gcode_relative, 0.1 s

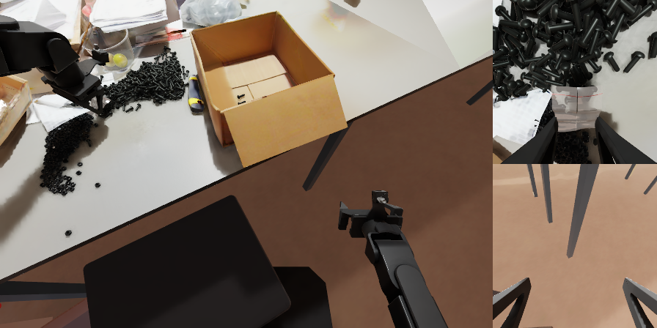R 421 -292 -135, 82 -11 -56, -3 -99 14, 99. L 621 422 44, 3 10 -99, -42 -90 -11, 38. Base. Camera 218 24 455, 50 1 -87, 0 -100 -1

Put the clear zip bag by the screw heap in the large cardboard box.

T2 G91 G1 X0.5 Y1.5 Z2.4 A-0.1 B-0.3 C0.2 S35.0
